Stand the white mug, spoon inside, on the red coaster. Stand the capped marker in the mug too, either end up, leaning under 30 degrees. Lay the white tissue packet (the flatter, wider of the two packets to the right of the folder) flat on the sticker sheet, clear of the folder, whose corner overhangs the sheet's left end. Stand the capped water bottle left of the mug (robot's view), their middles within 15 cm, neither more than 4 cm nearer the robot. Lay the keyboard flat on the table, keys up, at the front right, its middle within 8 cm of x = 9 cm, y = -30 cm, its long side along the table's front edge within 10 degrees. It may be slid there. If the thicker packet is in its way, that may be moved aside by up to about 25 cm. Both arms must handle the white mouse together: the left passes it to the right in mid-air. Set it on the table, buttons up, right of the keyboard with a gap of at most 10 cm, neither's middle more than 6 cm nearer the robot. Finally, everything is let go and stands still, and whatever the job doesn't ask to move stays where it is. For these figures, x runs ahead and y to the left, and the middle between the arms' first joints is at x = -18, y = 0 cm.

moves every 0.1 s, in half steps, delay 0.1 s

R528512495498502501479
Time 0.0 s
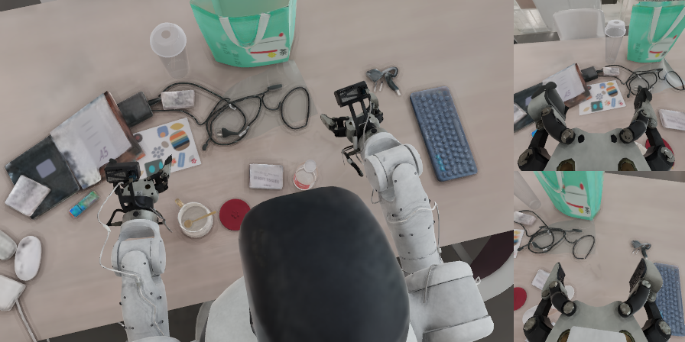C577 R553783361473557577594497535121e596777244 L432780330491527596599499510120e449770190

R554522489495504503479
R596538481491506502488
R618546477489508501500
R635554475487510501500
R631554474487510503500
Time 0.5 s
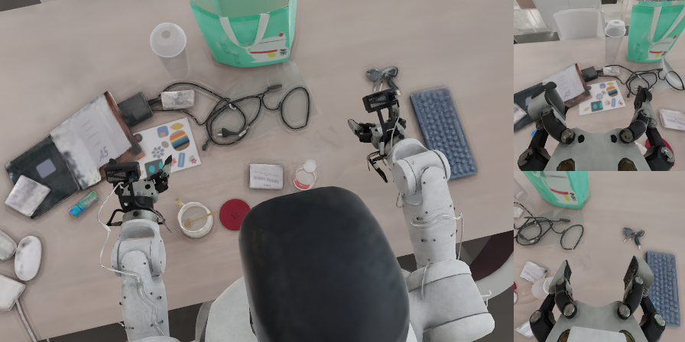C577 R572790357473561574595502532100e602775237 L432780330491527596599499510120e449770190

R635554475487510503500
R633554474487510503500
R635554473487510503500
R633552474489510503500
R635552475489510503500
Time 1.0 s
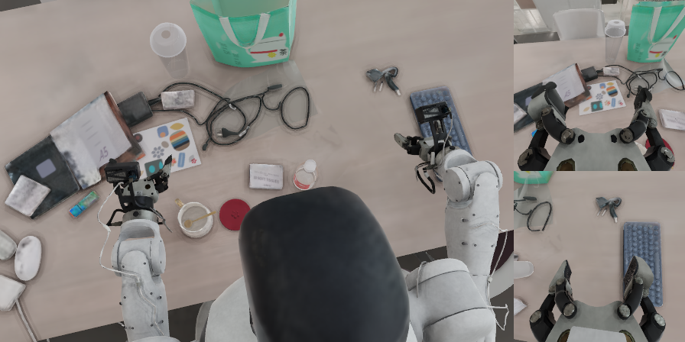C577 R603804350476568569596509525100e609770230 L432780330491527596599499510120e449770190

R633552474487510503500
R631550474487510503500
R626548475489508503500
R600540480491508502500
R576528487493508502500
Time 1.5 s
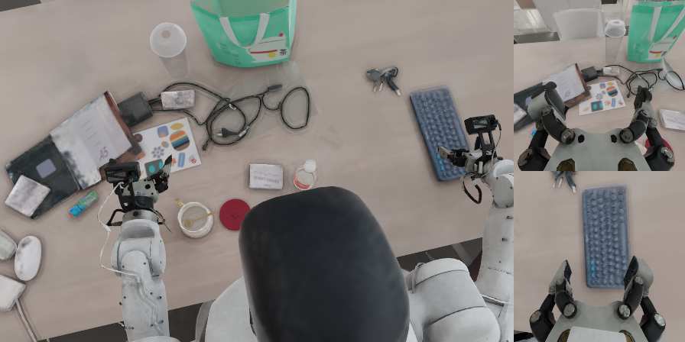C577 R635816344478574563597515517100e617766232 L432780330491527596599499510120e449770190

R536510495
R515502500
hold
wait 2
R503516505
R504534507
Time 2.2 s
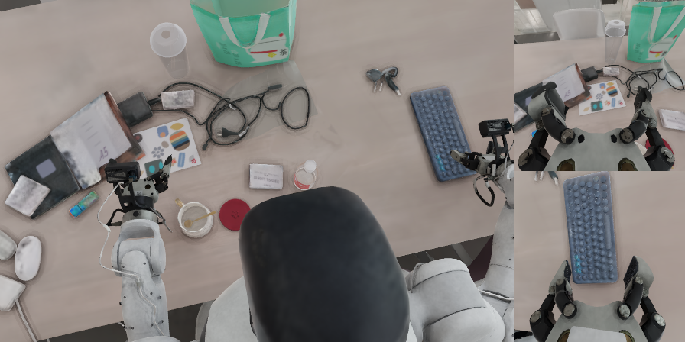C577 R642819343479575562598516514100e620765234 L432780330491527596599499510120e449770190

R503540505
R501536502
R499520502
R498506499
hold
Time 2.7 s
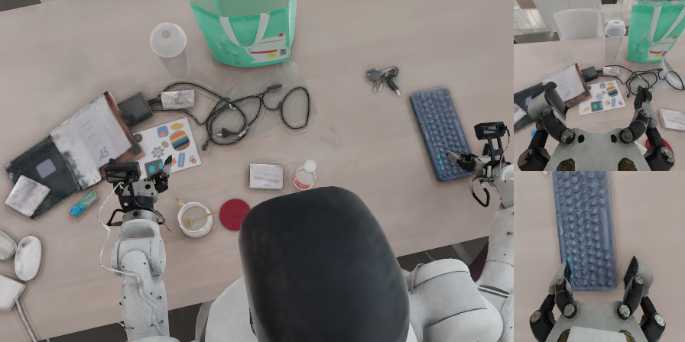C577 R642827343479575562598516514100e619765236 L432780330491527596599499510120e449770190

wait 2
R499504502
R499508502
R500510500
R501510498
R500510500
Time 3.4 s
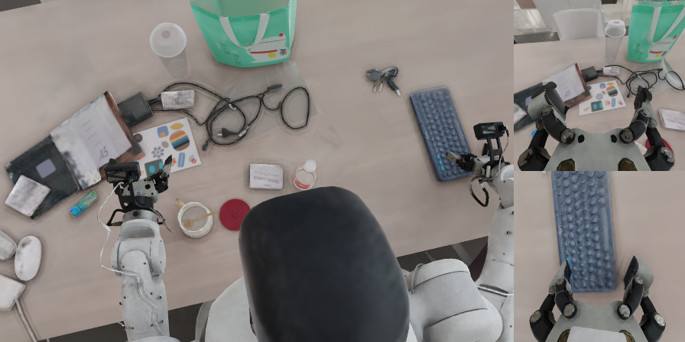C577 R643828344479575562598516514100e619766236 L432780330491527596599499510120e449770190

R498512499
R498512499
R498512499
R498512499
R498510499
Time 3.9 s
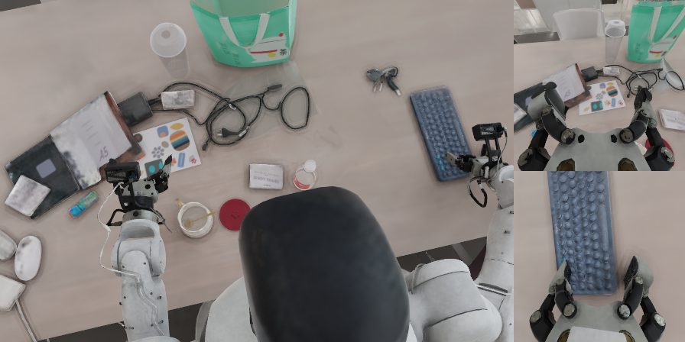C577 R643830344479575562598516514100e619766237 L432780330491527596599499510120e449770190

R499512498
R500500500
R500500500500500500500
hold
hold
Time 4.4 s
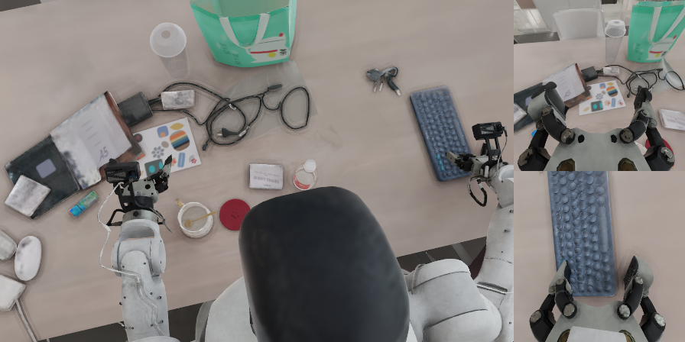C577 R643830345479575563598515514100e619766238 L432780330491527596599499510120e449770190

hold
hold
R495504495
R491504494
R490506491
R490506491
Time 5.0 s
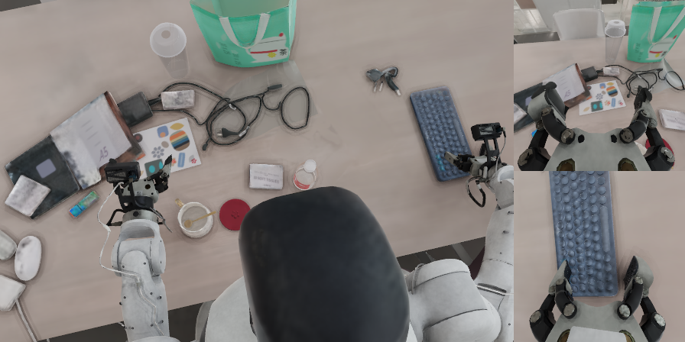C577 R642830344479574563598515515100e618766237 L432780330491527596599499510120e449770190

R488508489496502501500
R488510489
R487510488
R487510486
R488512484
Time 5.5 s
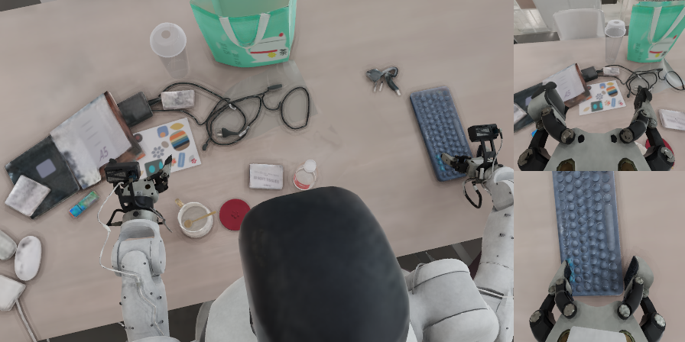C577 R639830343479575563598516514101e617767235 L432780330491527596599499510120e449770190

R488512484
R486512484496504501500
R484512483496508501500
R480512482496510501500
R476512479498512501500
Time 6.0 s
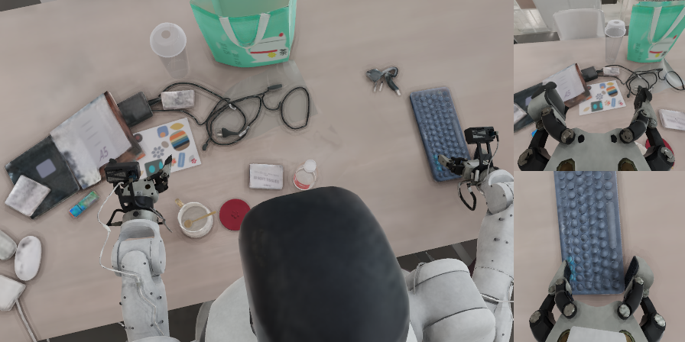C577 R637830342482575564598515510101e614768232 L432780330491527596599499510120e449770190

R473510476498514501500
R471510476498514501500
R471512478496514501500
R470510482496514501500
R467510483497512503500
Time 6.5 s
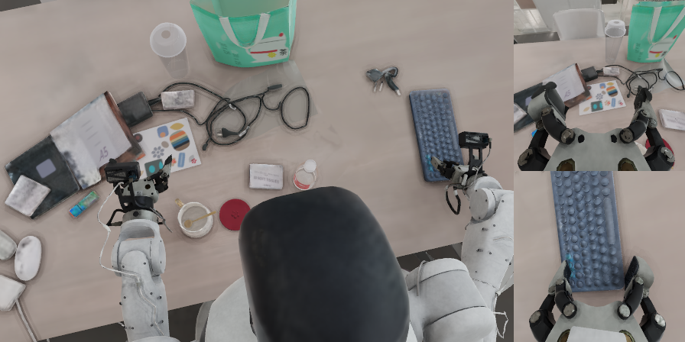C577 R633830339492575566599515496101e607770226 L432780330491527596599499510120e449770190

R467510483497512503500
R467510483498512501500
R465510483498512501500
R474510487497508503500
R484510492
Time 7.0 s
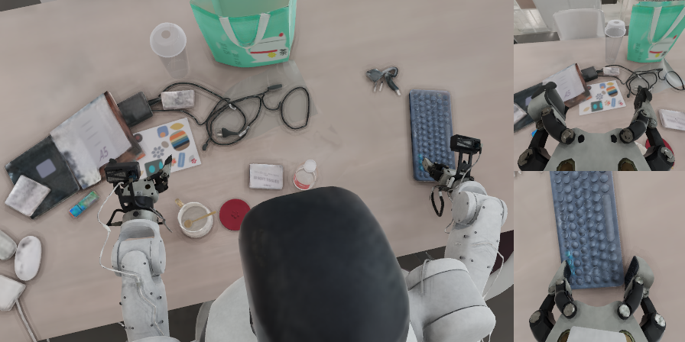C577 R627830336499575566598515485101e600772222 L432780330491527596599499510120e449770190

R491510494
R491510494
R491510494
R491510494
R491510494
R491510494
R486510492
R482510491497504503500
R475510493498506501500
R472510495498508501500
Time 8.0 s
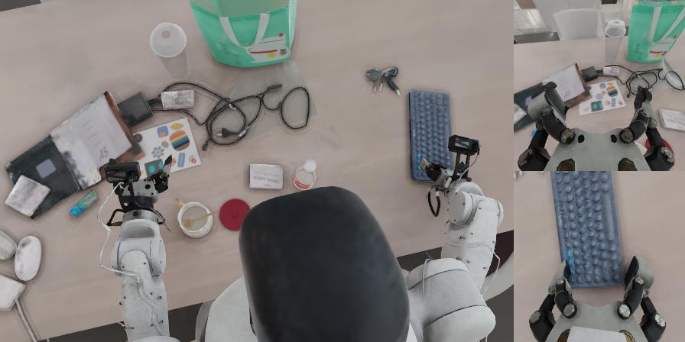C577 R626830336501575566597515482101e598773221 L432780330491527596599499510120e449770190

R467508500497508503500
R463508501499510504500
R461508500499510504500
R461508500499508504500
R462508496497508503500
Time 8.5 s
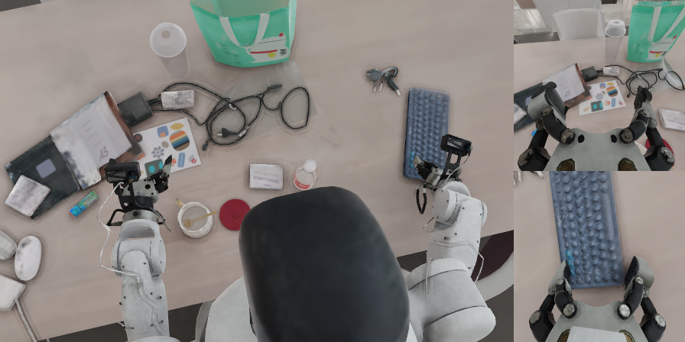C577 R621830336508575566595514472102e592774220 L432780330491527596599499510120e449770190

R460508494497510503500
R460508494499510504500
R462508496499510504500
R462508496498510506500
R462508496498510506500
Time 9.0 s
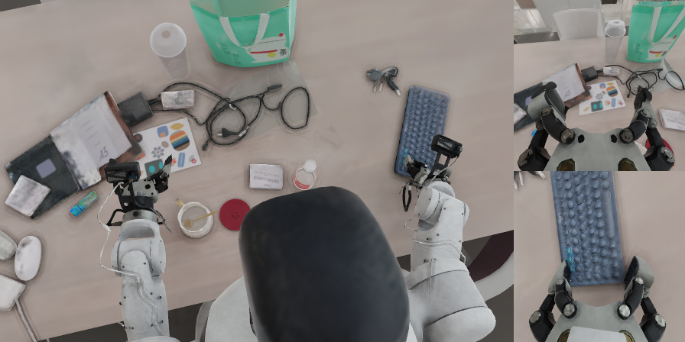C577 R615830336515575565592514463102e585775219 L432780330491527596599499510120e449770190

R462508496497510503500
R459508498499508504500
R459508500499508504500
R459508500499510504500
R456508501498510506500
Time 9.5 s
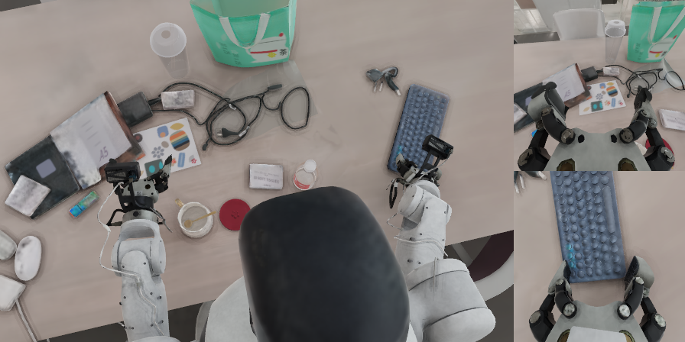C577 R609830335522575563588514454102e578775219 L432780330491527596599499510120e449770190

R458506502498508506500
R500500500500500500500
R500500500500500500500
R516502494
R507502498
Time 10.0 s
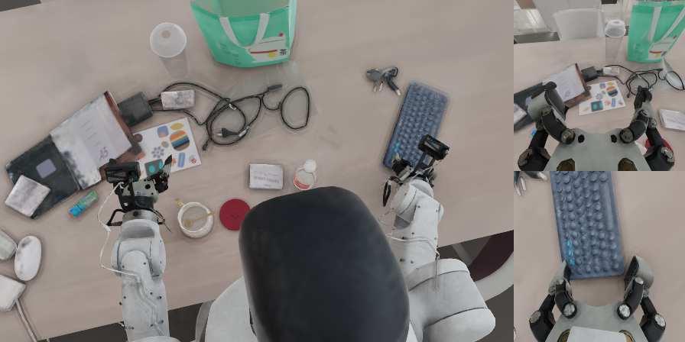C577 R607830335524575562586514450101e576775220 L432780330491527596599499510120e449770190

R504502499
hold
hold
R499504498499496502500
R495506497499494504500
R492506498
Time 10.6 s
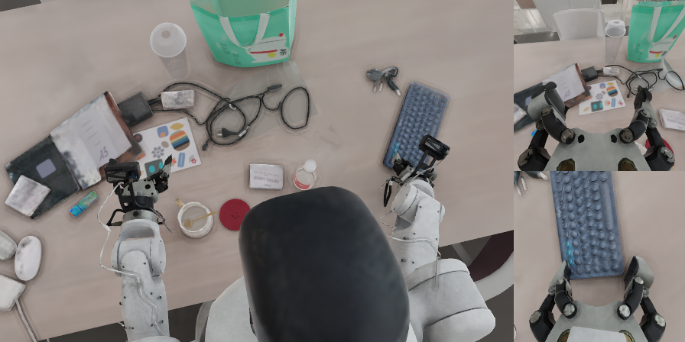C577 R607830335522575563586515451101e576776220 L432780330491527596599499510120e449770190

R490508499
R491508504497502503500
R490508508
R487508509498506501500
R485508509498508501500
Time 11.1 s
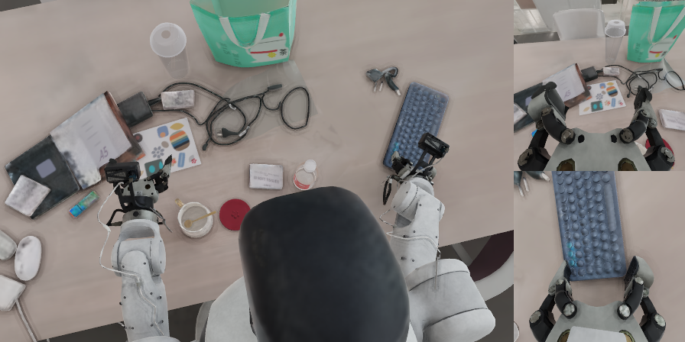C577 R607830337523575562585515450101e576776221 L432780330491527596599499510120e449770190

R481506510499508504500
R477506510499508504500
R473506509499508504500
R470506511501508504500
R473506509499510504500
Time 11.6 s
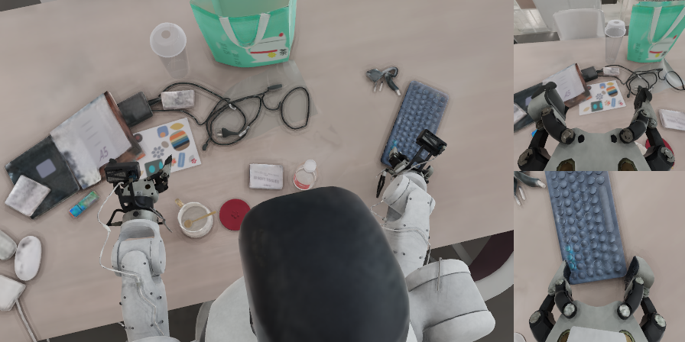C577 R606830339529575559580514442102e572777224 L432780330491527596599499510120e449770190

R473506509499510504500e497504512
R470506511499508504500e499502510
R473506509499506502500
R471506509499508504500
R469506508499508504500
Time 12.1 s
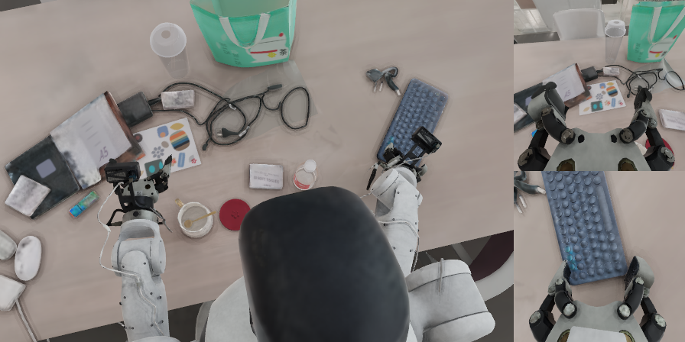C577 R603830341535575556574514435102e570778227 L432780330491527596599499510120e449770190

R476506506
R483506502e504500501
R487506501e507500498
R488506499
R488506499
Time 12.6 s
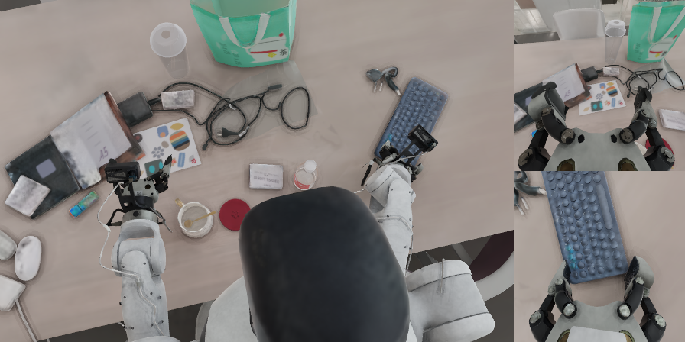C577 R601830342537575555572515432102e569778229 L432780330491527596599499510120e449770190

R488506499
R488506499
R488506499
R504484493
R518460486
R523420516496490491500
R515396547492480482500
R503388585493474478500
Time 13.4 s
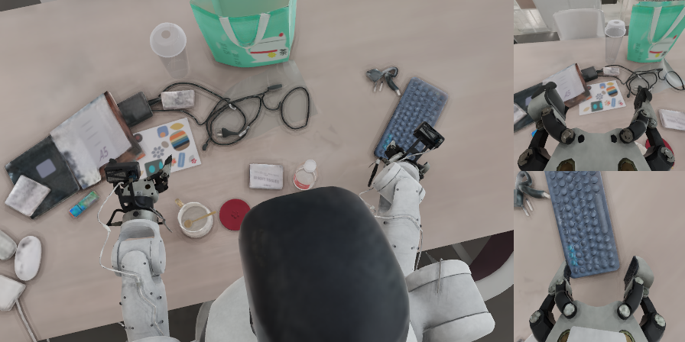C577 R603821341535577553576509436101e574778231 L432780330491527596599499510120e449770190

R500394603491470477500
R504434621491470477500
R511468633492472475500e523486628
R519530610488474476500e514484597
R526570591489474479500
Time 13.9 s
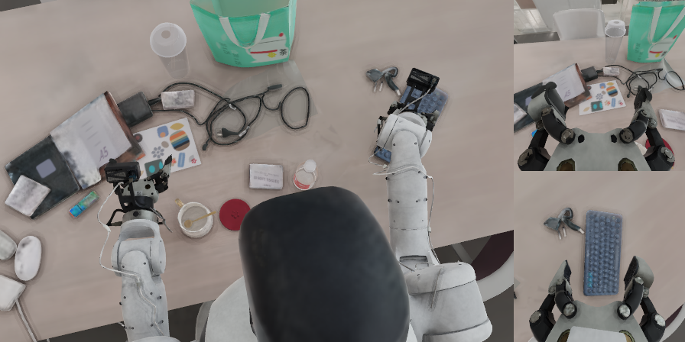C577 R604807368537575555590487458101e586778256 L432780330491527596599499510120e449770190

R528580542488480482500
R527562509491486487500
R515532500498492493500
R507512498
hold
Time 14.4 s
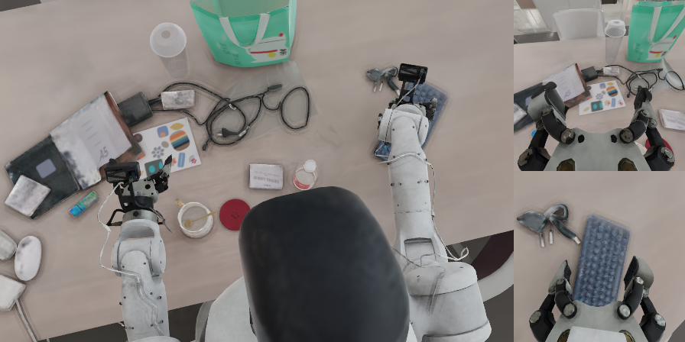C577 R609820376538574555592474472101e589776263 L432780330491527596599499510120e449770190

hold
hold
R499518498
R495538495
R494548490
R494544492
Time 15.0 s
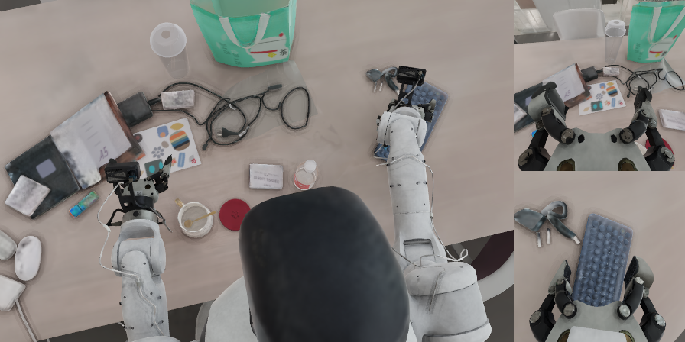C577 R609824376538573556592474472101e589777263 L432780330491527596599499510120e449770190

R497528497
R499518498
R503508497
R505504495
R510504494
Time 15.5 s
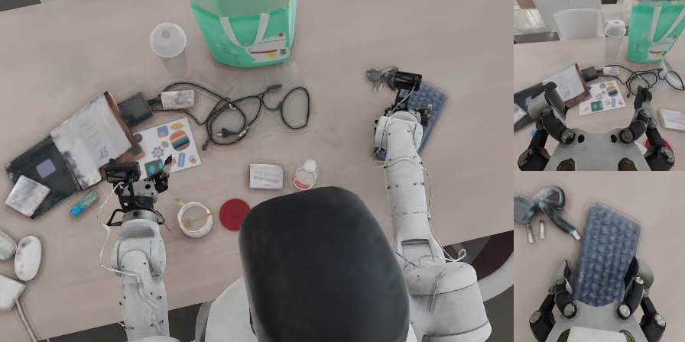C577 R609830375538574556592474472101e588777262 L432780330491527596599499510120e449770190

R510504492
R513504491
R515504491
R515504489
R515506489
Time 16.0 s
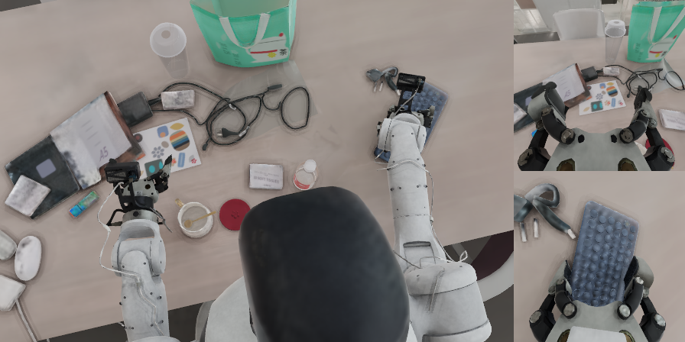C577 R611830375537574556593474472101e589777261 L432780330491527596599499510120e449770190

R517506490
R521506491
R523506491498504499500
R525504492496506499500
R529506491496506499500
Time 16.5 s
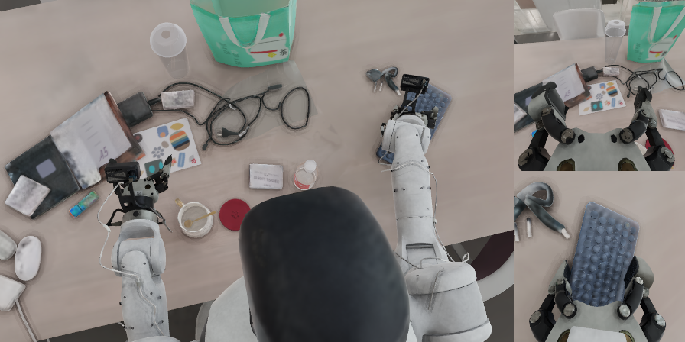C577 R613830374537574556593475472101e590777260 L432780330491527596599499510120e449770190

R535506491498506499500
R536506489498506499500
R534504490498506499500
R534506490498506499500
R534506488499508498500
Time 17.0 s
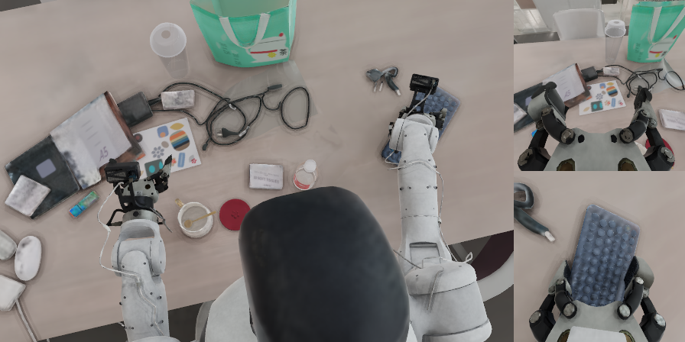C577 R620830373539574555592475469101e592777260 L432780330491527596599499510120e449770190

R534504488499508498500
R532506488498508499500
R535506486498508499500
R533506486498508499500
R535506486498510499500
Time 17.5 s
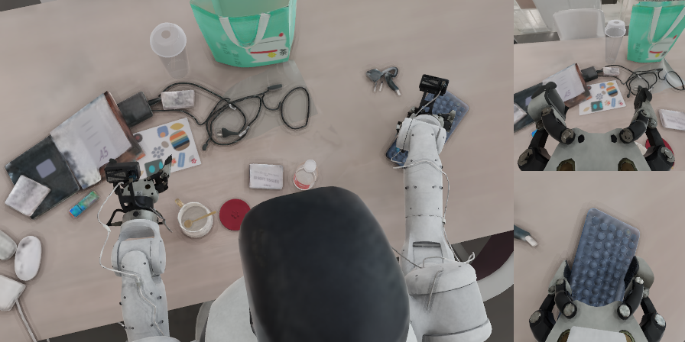C577 R626830372542574553590475464101e593776261 L432780330491527596599499510120e449770190

R533506486498510499500
R533506484498510499500
R533506484498510499500
R533506484498510499500
R531506483498508499500
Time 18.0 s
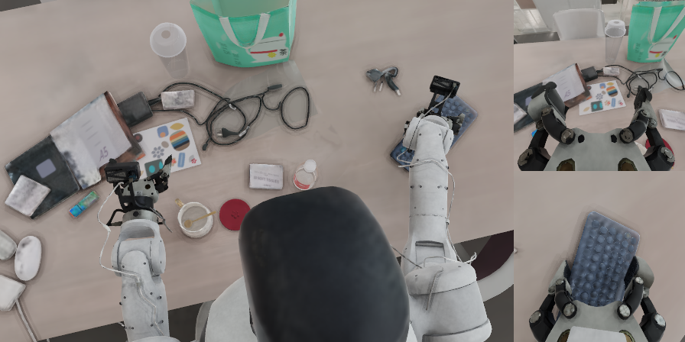C577 R632830370545574550587475458102e594776261 L432780330491527596599499510120e449770190

R522506487498506499500
R513506489
R506506491
R506506491
R506506491
R506506491
R506506493
R506506493
R509506490
R512506485498504499500
R515506483498506499500
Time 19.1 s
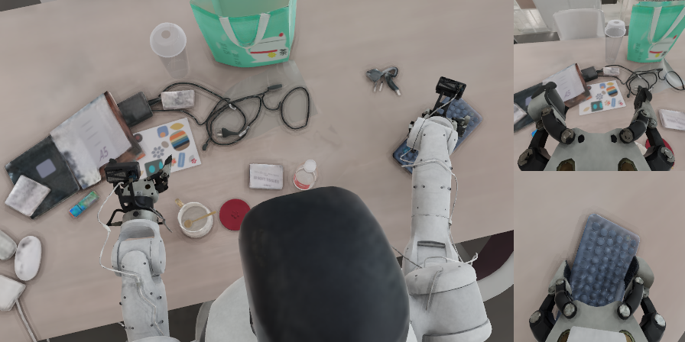C577 R635830369547574549586475456101e594776261 L432780330491527596599499510120e449770190

R515506481498508499500
R518506478498508499500
R519506476498508501500
R517506473498508501500
R517506473498510499500
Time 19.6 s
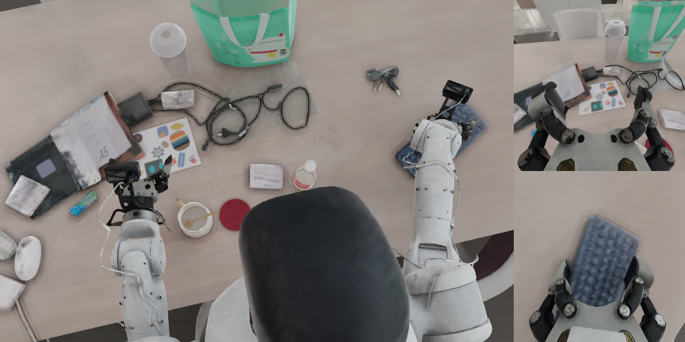C577 R639830365550574546583474451101e595776259 L432780330491527596599499510120e449770190

R517506473498510499500
R515506473498508501500
R516506471498508501500
R514506471498508501500
R511506472500508500500
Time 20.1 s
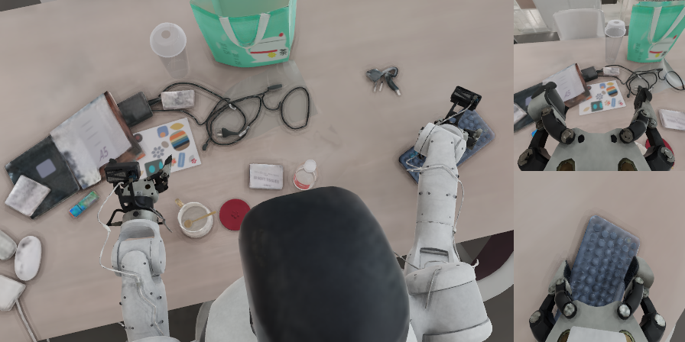C577 R643830360553574542580474445101e595776257 L432780330491527596599499510120e449770190

R511506472500508500500
R511506472498508501500
R514506471498510501500
R512506470498508499500
R511506472498508499500
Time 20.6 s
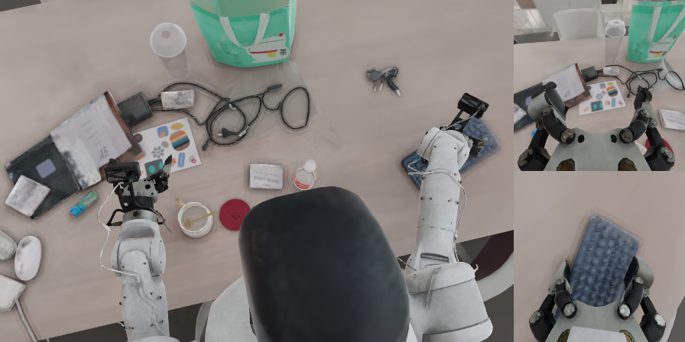C577 R647830354556574538576474440101e595777254 L432780330491527596599499510120e449770190

R509508471499508502500
R510508470499508502500
R506506479498506501500
R501506488
R498506493
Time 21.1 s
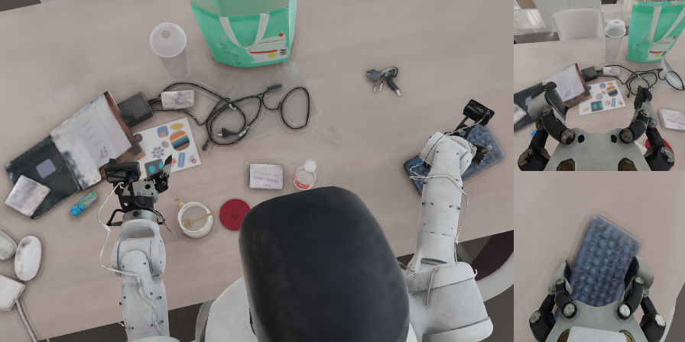C577 R649830350558573536572474436101e595777251 L432780330491527596599499510120e449770190

R498506493
R498506493
R498506493
R499506496
R499506496
R492486508
R484466523
R484450529504484507500
R491438529509468513500
R507440512506458516500
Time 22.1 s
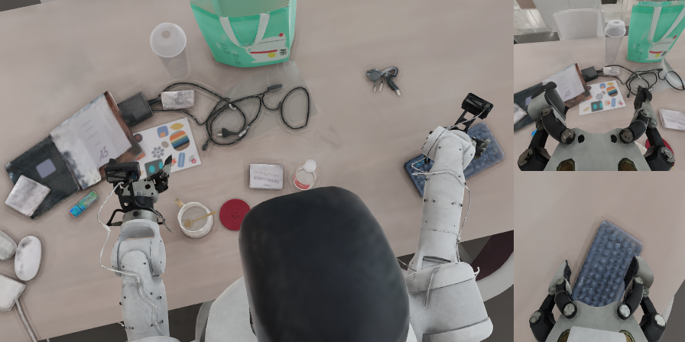C577 R646824353551577539578478442101e597776252 L432780330491527596599499510120e449770190

R510442509508452518500
R524446512508452518500
R532454519507452520500
R541480525507454520500
R545504526507454520500
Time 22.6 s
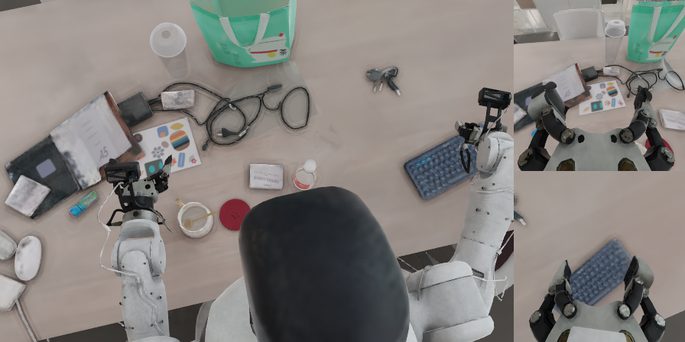C577 R648813357512580558598498483101e611771249 L432780330491527596599499510120e449770190

R537520524505454520500
R536526522505456520500
R523524516504468516500
R514520510503480513500
R502508509502488507500
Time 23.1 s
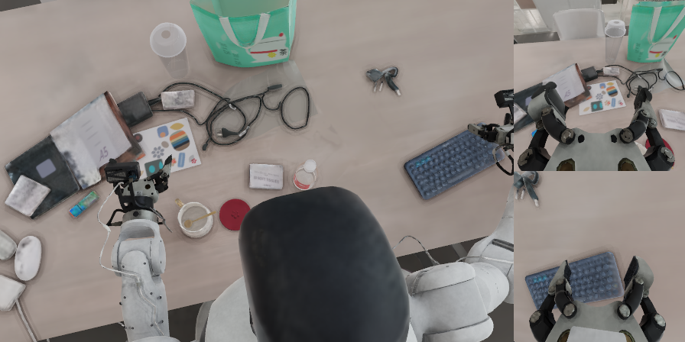C577 R655819361476577559597514521101e624760260 L432780330491527596599499510120e449770190

R502498507e513484505
R498494506e509492496
hold
hold
R497498503
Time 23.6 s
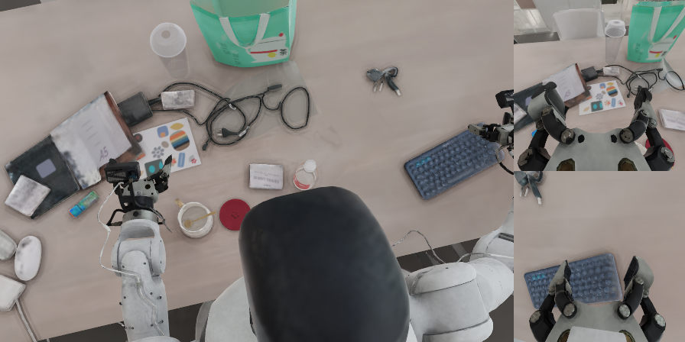C577 R655820362473576559596516524101e626757263 L432780330491527596599499510120e449770190

R497496503
R499496504
hold
hold
hold
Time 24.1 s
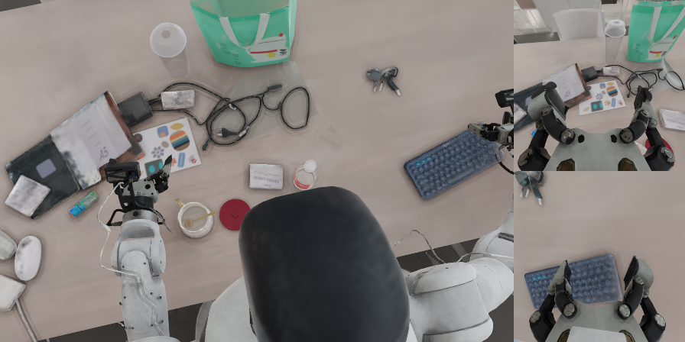C577 R655820362473576559596516524101e626757263 L432780330491527596599499510120e449770190

hold
R502522501
R506544500500504500500
R503548497
R498540499
R496528499e508488508
R496516499e512486503
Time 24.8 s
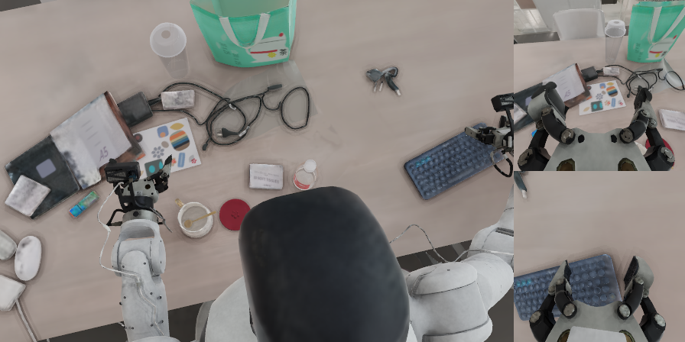C577 R656828363474575560596516522101e625757266 L432780330491527596599499510120e449770190

R500512492
R494510492
R489506493
R487506493
R488508491e508498484
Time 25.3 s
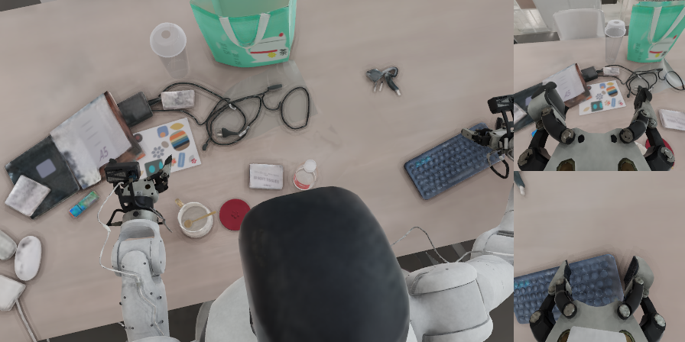C577 R655830362474576560596516522101e627756264 L432780330491527596599499510120e449770190

R488508491e510494484
R489512487
R489512487
R487512486
R483512485
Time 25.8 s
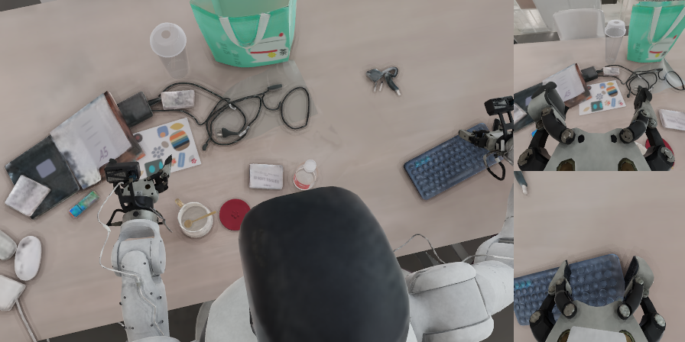C577 R653830361474575561596515522101e628756260 L432780330491527596599499510120e449770190

R481512485
R480514482e507496481
R480514482e509496480
R479514478
R479514478
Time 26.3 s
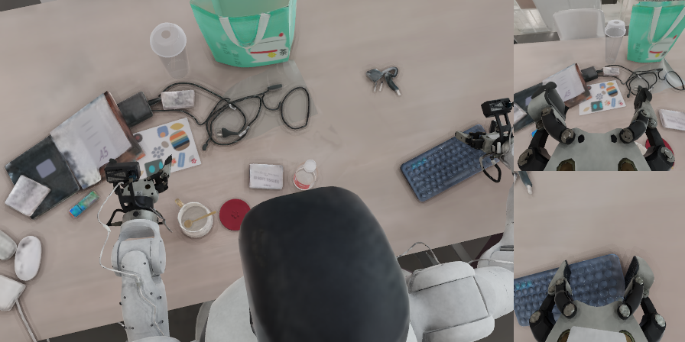C577 R650830360475575561596515522102e629756256 L432780330491527596599499510120e449770190

R478514480
R478514480
R476514479
R474514479
R474514479
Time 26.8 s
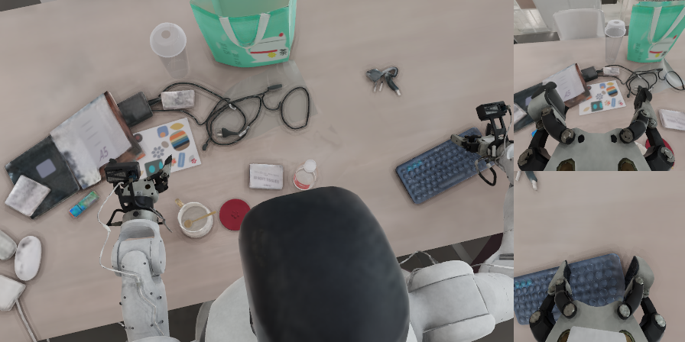C577 R647830358475575561596514522102e629756252 L432780330491527596599499510120e449770190

R477514478
R477514478
R476514479
R500500500500500500500
R500500500
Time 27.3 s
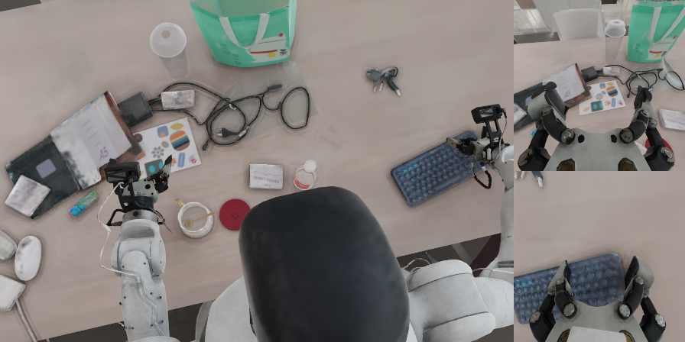C577 R644830356475575561596515522102e629757249 L432780330491527596599499510120e449770190

hold
hold
hold
hold
R497504497
R495508495
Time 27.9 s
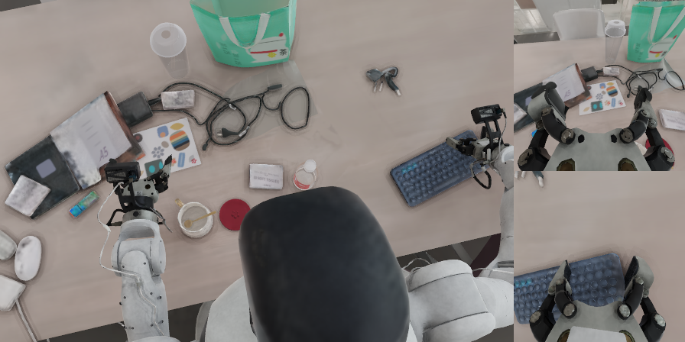C577 R644830356475575561596515522101e629757249 L432780330491527596599499510120e449770190

R493512494498500501500
R492514492
R488514489
R485516486
R482516483
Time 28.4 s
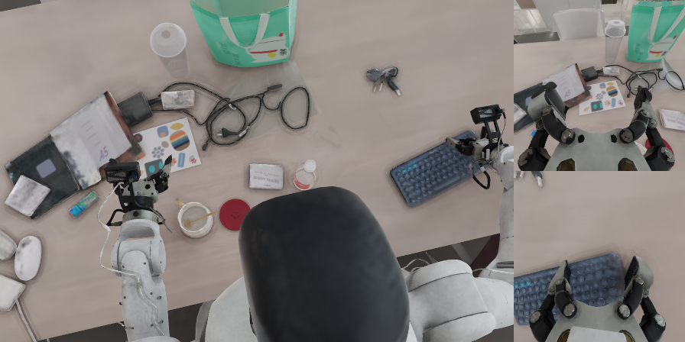C577 R643830356475575562597514521101e629757248 L432780330491527596599499510120e449770190

R480514482
R478514480495498503500
R478514480495498503500
R478514480
R478514480
